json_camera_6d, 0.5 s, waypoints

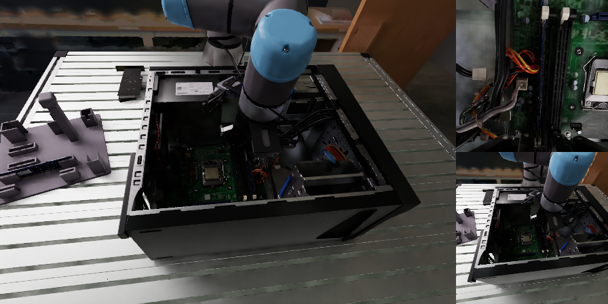R 40 -16 560, -10 39 91, -99 6 -13, 16. Camera 474, 7 -61 -79
{"arm": {"position": [0.040, -0.016, 0.560], "rotation": [0.107, 0.918, -0.383, -0.990, 0.061, -0.130], "gripper": 0.016}}

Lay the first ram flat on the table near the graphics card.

{"arm": {"position": [0.047, 0.024, 0.521], "rotation": [0.125, 0.789, -0.601, -0.990, 0.059, -0.129], "gripper": 0.012}}
